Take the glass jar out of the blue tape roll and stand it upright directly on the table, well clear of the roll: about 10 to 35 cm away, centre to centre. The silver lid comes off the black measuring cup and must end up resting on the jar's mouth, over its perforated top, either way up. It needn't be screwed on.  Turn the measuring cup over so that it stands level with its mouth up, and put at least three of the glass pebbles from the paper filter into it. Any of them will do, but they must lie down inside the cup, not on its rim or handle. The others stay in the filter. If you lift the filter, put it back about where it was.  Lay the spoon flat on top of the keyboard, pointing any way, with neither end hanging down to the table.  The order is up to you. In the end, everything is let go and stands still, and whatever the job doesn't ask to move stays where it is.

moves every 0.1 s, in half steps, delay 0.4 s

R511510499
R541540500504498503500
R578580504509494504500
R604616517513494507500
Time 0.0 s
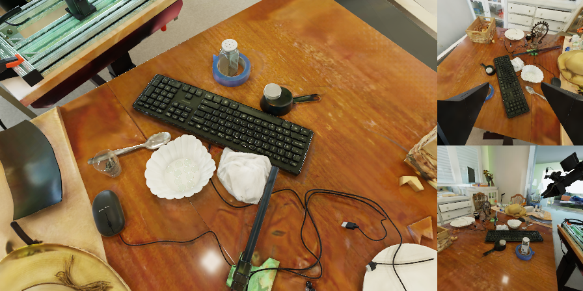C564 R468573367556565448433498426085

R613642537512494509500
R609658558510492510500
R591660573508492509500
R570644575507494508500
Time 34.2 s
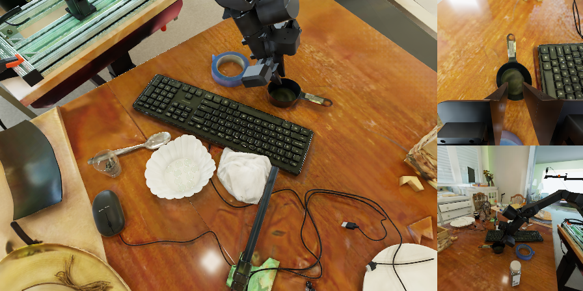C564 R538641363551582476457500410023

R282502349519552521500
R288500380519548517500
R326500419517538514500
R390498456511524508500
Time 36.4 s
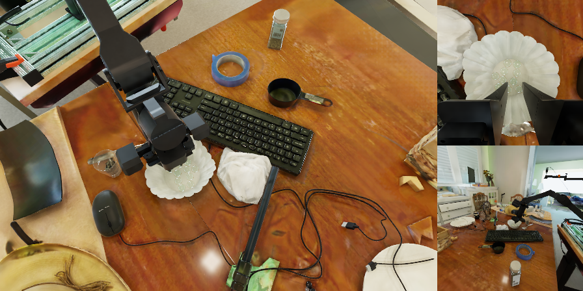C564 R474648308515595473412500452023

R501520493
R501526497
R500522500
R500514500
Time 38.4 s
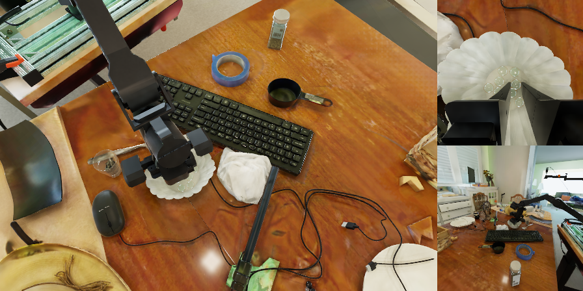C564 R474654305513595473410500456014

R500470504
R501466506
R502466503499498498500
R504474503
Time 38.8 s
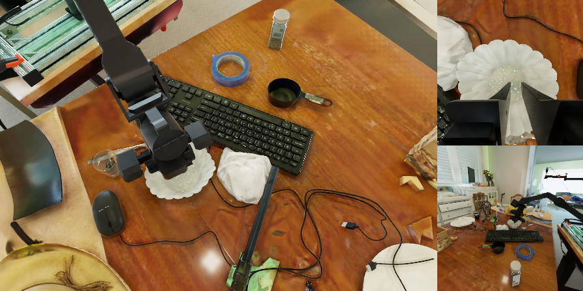C564 R474648305514595473411500455014

R503486501
R503494501
R503496501
R503494501
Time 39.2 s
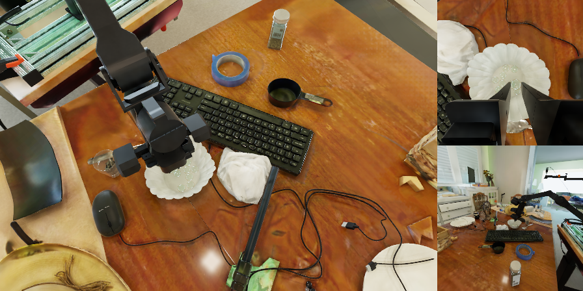C564 R474643306514595473412500453014

R500494500
R502496499
hold
hold
hold
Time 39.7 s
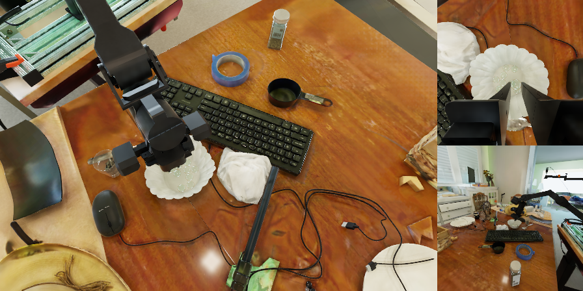C564 R474642306514595473412500453014

R523500508500494500500
R583500534494480497500
R658498572488462491500
R716500619483448486500
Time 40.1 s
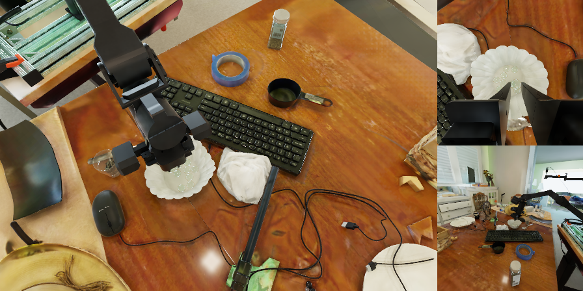C564 R474641306514595473412500453014

R739498659482442485500
R730498689484442484500
R698498696487446482500
R649496671489456485500
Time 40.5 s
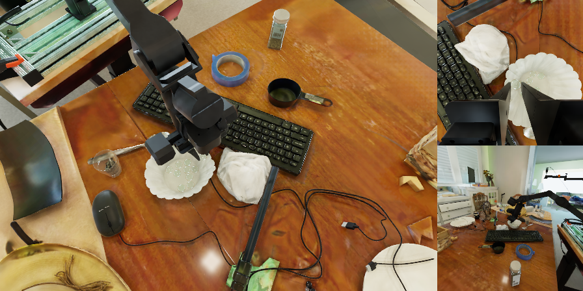C564 R495641316523593471421500438014

R586498612494472490500
R531498542498490497500
R504500503
R500498496
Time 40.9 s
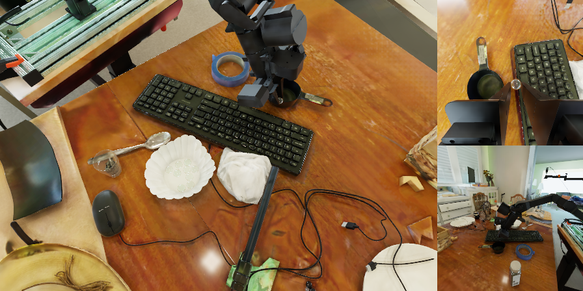C564 R538641353545586475451500413014

hold
hold
hold
hold
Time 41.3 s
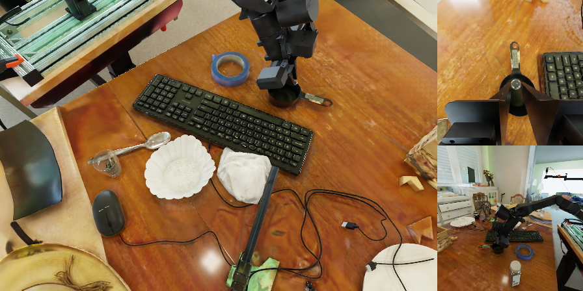C564 R546641362549584478458500409014

R500512500
R500524500
R501532502
R502532499
R502530499
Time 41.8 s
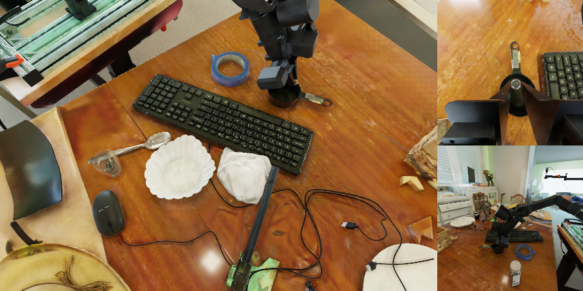C564 R546641362549584478459500409014

R500528500
R501526502
R501520502
R501514502
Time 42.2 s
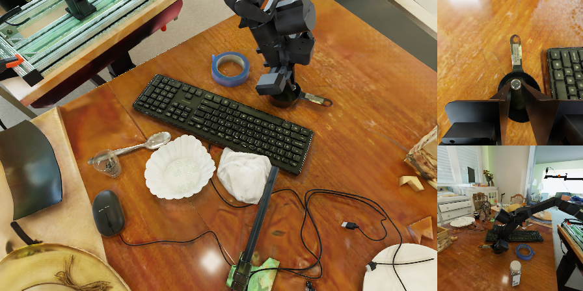C564 R546647362549584478458500409014

R500504500500500500514
R500502500500500500508
hold
R500500500500500500495
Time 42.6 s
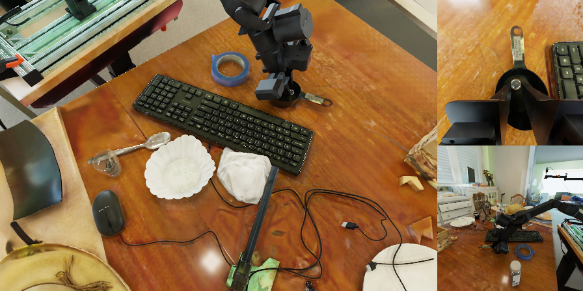C564 R546652363549584478459500409014

R500500500500500500505
hold
hold
hold
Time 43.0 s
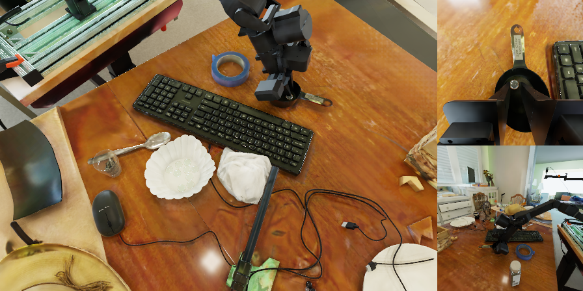C564 R546652363549584478459500409019

R500488500
R500476500
R500468500
R500468500
R500468500
R500468500
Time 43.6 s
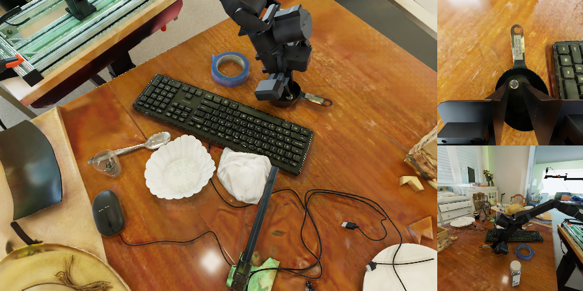C564 R546651363549584478459500409022

R500470500
R500484500
R500496500
hold
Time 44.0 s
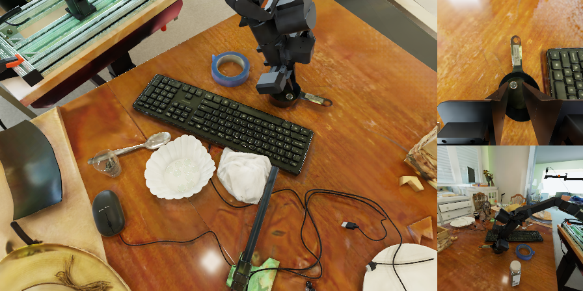C564 R546645363549584478459500409022

hold
R483500478501504502500
R436504423505516509500
R373504360509532516500
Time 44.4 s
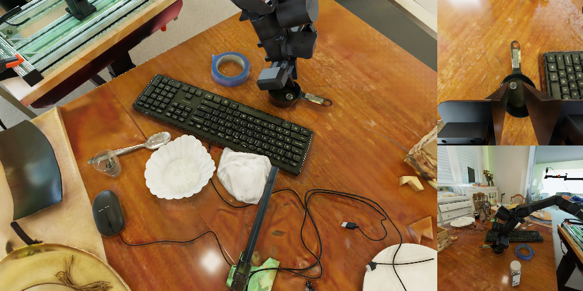C564 R546642363549584478459500409022

R312506321514546522500
R273504320518554524500
R253500343520554523500
R264496383520550519500
R306496423519540514500
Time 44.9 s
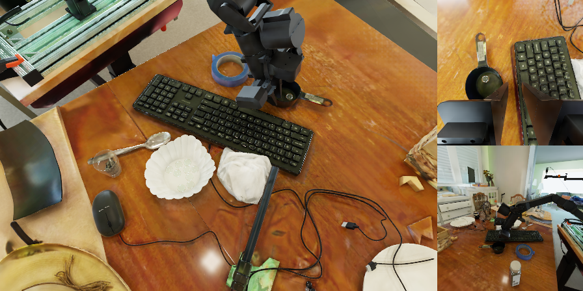C564 R529642344539589475445501416022

R379498460512526509500
R453498485504510503500
R496500500
R504498503
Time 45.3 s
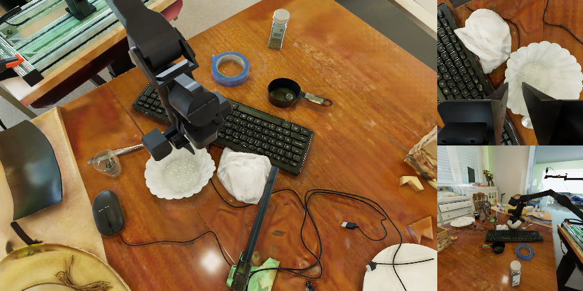C564 R482642315516596477419500441022

hold
hold
hold
R503510496
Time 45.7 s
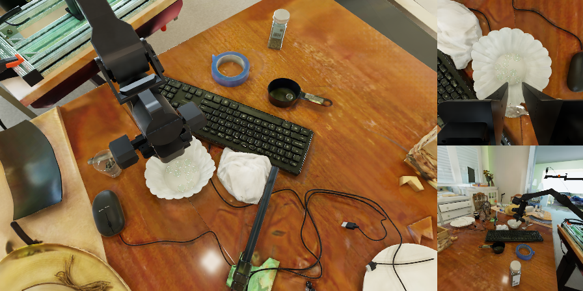C564 R472642312512597480415500447022

R502522492
R504528491
R504530491
R506518494
R503518494
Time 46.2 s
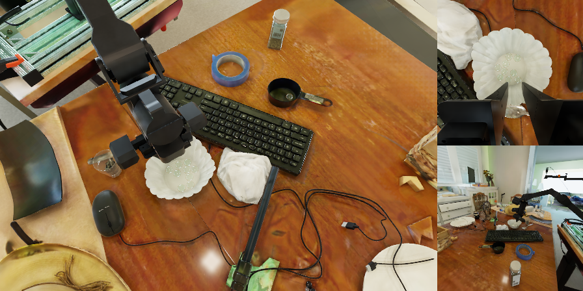C564 R472643312512597479415500447022

R505524493
R505530493
R505530493
R503518494
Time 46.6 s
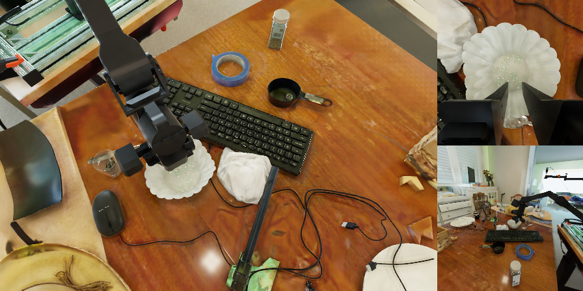C564 R473648310512597480415500448022

R501518497
R499522498
R500520500
R501514502
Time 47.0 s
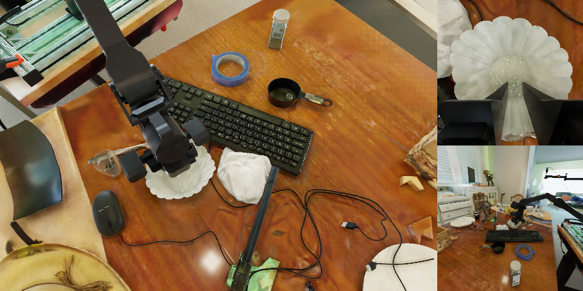C564 R473653309512597480415500448022

R500504500500500500495
R500502500500500500495
R501500502500500500493
R501500502500500500495
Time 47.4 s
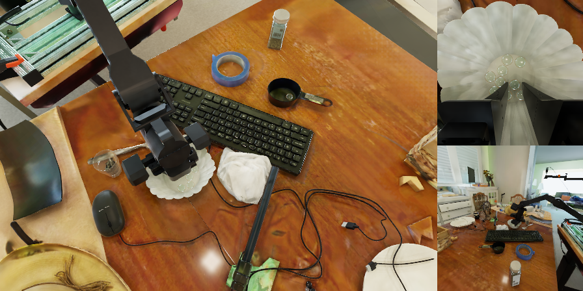C564 R473657309512597480415500448022

R500502500501500502494
R498502501501500502494
R500500500500500500495
R499502498500500500506
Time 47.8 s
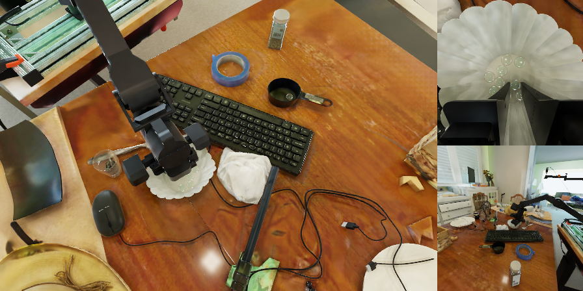C564 R474657309513597479415500448015

hold
hold
R500488500
R500478500
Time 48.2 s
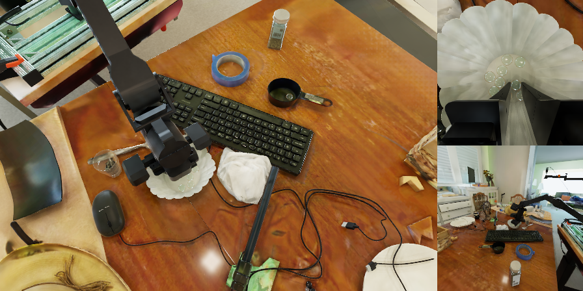C564 R474657309512597480415500447014

R500470500
R501466502
R501468502496500497500
R501468502
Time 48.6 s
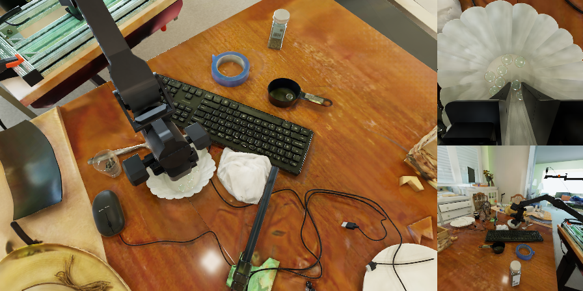C564 R474656309512597480415500447014

R500476500
R499476503
R501472502497500499500
R501468502
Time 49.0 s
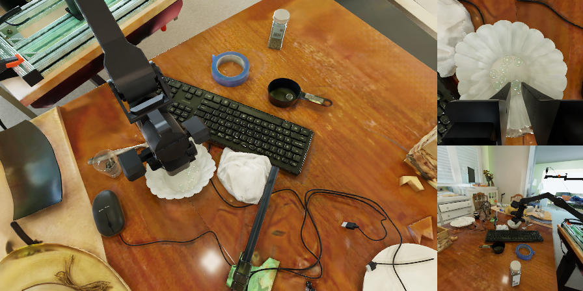C564 R473650309513597479415500447014

R501468502
R500474500497500499500
R500488500
hold
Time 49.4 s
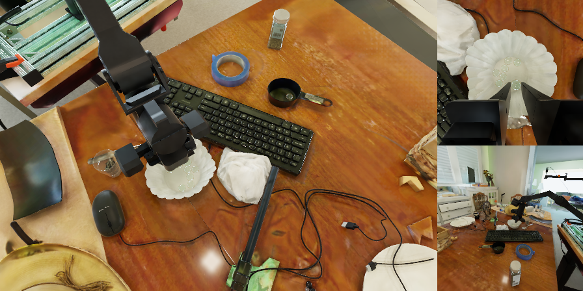C564 R474645309513597478415500447014

hold
hold
hold
R522498506498496497500
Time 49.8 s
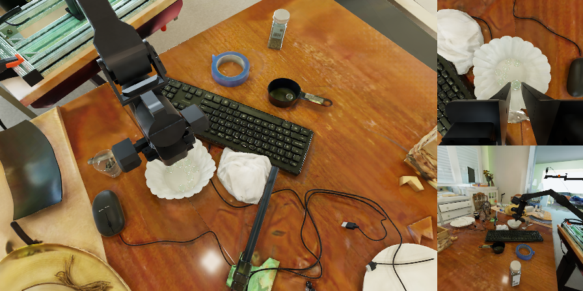C564 R474641310514596477415500447014

R579500527493484495500
R653502561487468489500
R713502601482454485500
R734502639480448481500
R730500669482448480500
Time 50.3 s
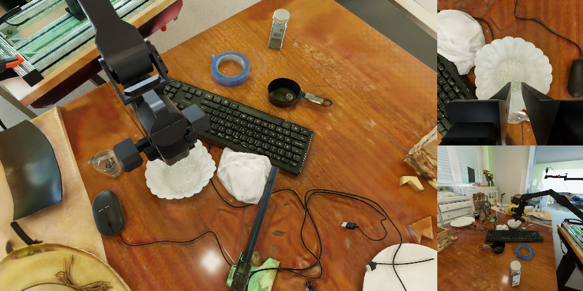C564 R477641310515596476416500445014

R700498677486452480500
R653496657490462483500
R589496601493476488500
R534498540497490495500
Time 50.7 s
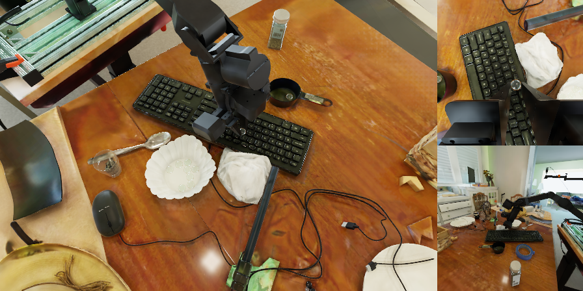C564 R518642333533590473437500422014

R504502507
hold
hold
hold
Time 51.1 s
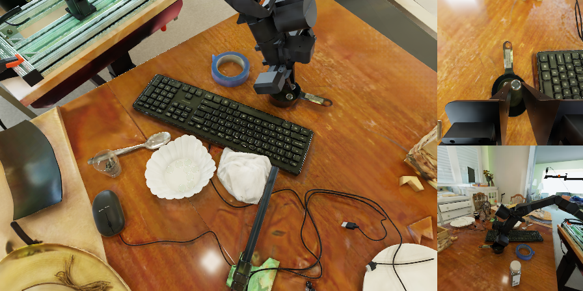C564 R544641359549584477457500410014

hold
hold
hold
R500512500
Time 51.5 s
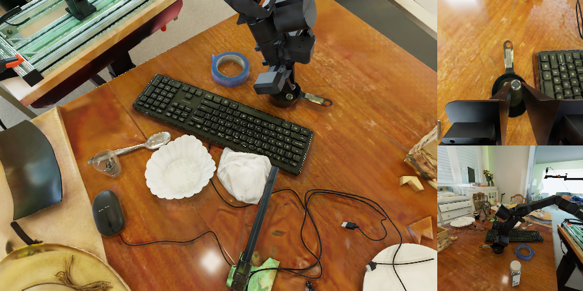C564 R544642359549584477457500410014

R502524499
R502530499
R500530500
R500532500
R500532500
R500524500
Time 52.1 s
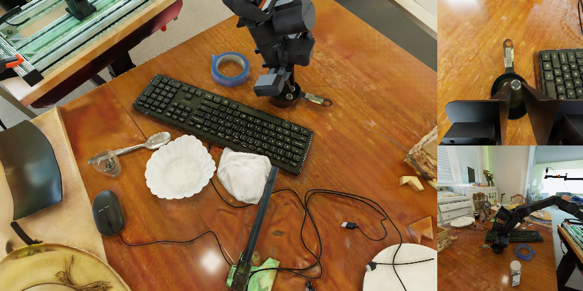C564 R544644359549584477457500410014

R500514500
R500510500
R500508500500500500514
R498506501500500500508
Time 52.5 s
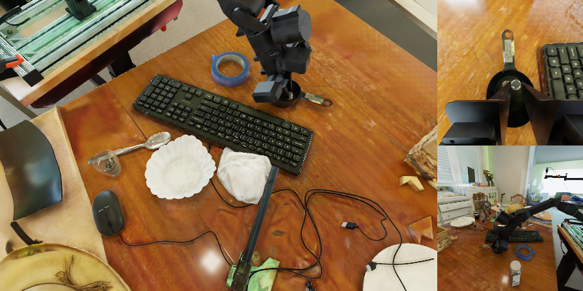C564 R544650359549584477457500410014

hold
R500502500500500500495
R502498499500500500505
hold
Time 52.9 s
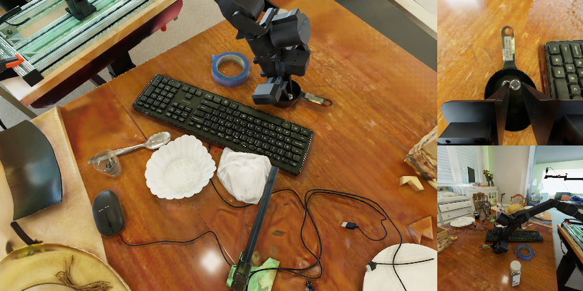C564 R544652359549584477457500410022

hold
hold
R500488500
R498476501
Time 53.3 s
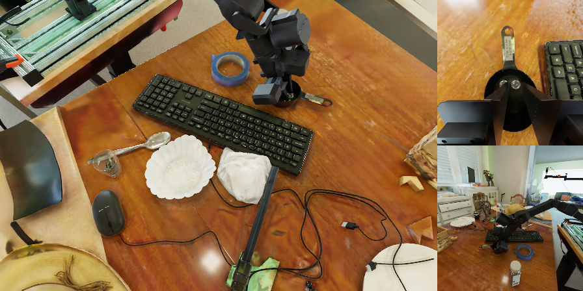C564 R544652359549584477457500410022

R498470501
R502466499
R500470500499500498500
R500470500
R500468500
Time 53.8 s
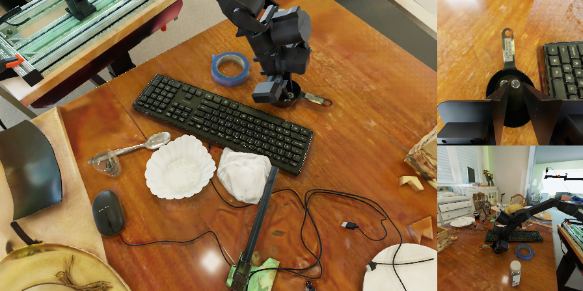C564 R544649359549584477457500410022

R500470500
R500482500
R500494500
hold
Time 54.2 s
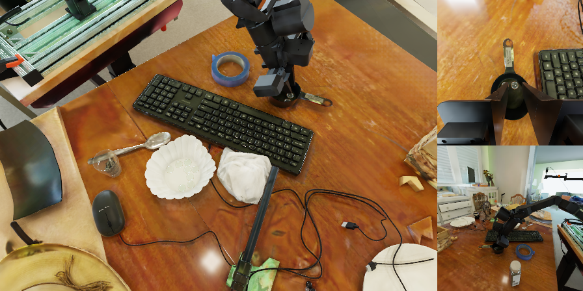C564 R544643359549584476457500410022

hold
R490500490
R463504459498498508500
R423508417497498515500
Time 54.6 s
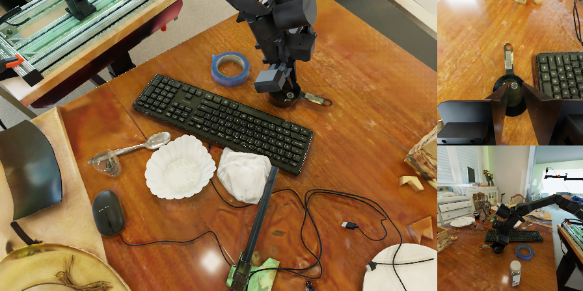C564 R544640359549584476457500410022

R386506387498496522500
R353510378503494526500
R330506378507492528500
R318504389510492526500
R316500406512492521500
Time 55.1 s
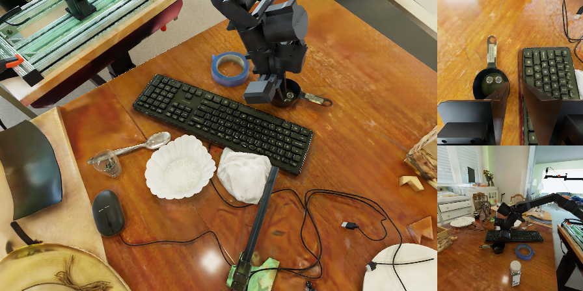C564 R534641348544587476458496409022

R326496428512492516500
R350494449511492512500
R385496471511494508500
R432496485507496505500
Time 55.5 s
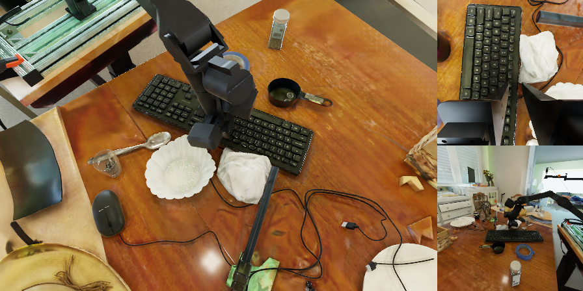C564 R500642325529594483463495407022

R475498496
hold
hold
hold
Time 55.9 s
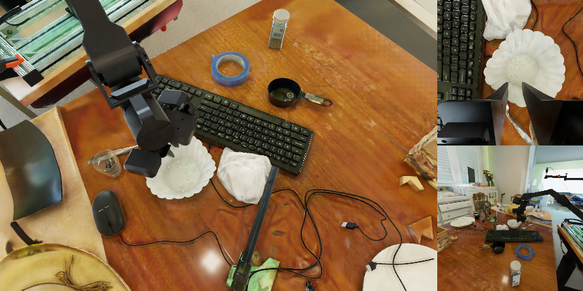C564 R472641315523597492468499405022

hold
hold
R503512498
R506522499
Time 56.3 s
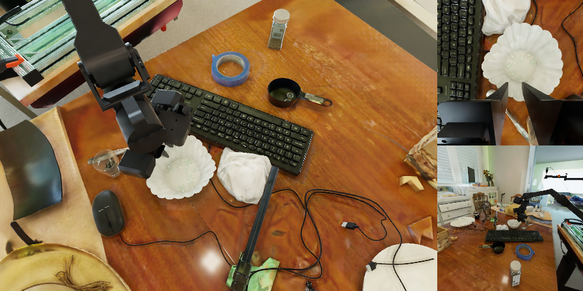C564 R471640315522597493469500405022

R508530498
R508530498501498502500
R506524499
R505522497
R508524498
R506530499
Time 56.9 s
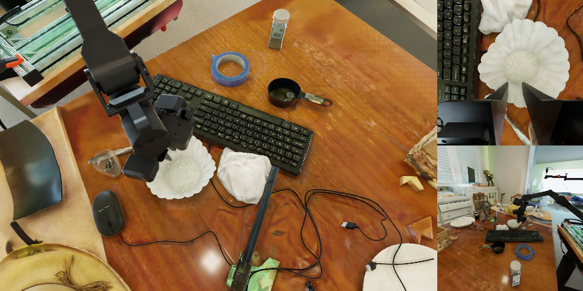C564 R472645315522597493469500405022

R508530498501498502500
R505522497
R503522498
R500524500
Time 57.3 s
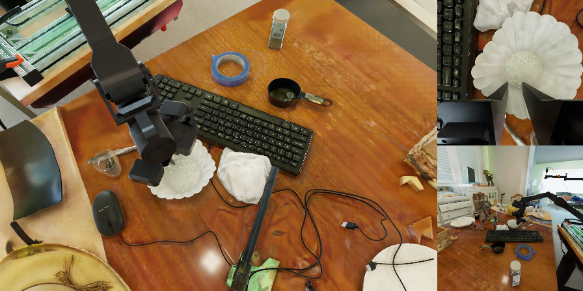C564 R473650314522597493470500405022

R500520500
R500514500
R500504500500500500495
R500502500500500500495
